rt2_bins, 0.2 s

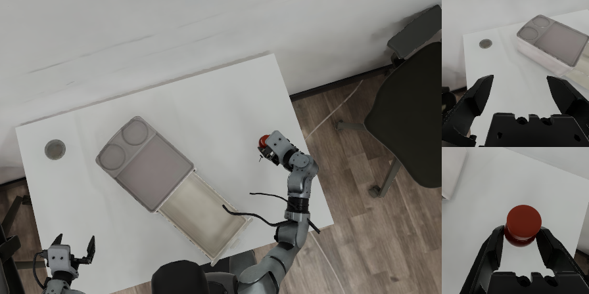R 362 -285 83, 63 42 -66, 54 -84 -2, 42. L 223 290 183, 78 -27 -57, -32 -95 1, 82. Camera 174 -109 1328, 17 -3 -99, -25 -97 -1

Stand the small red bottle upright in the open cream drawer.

0 121 140 156 127 128 144 255 128 128 128 128 128 128 0
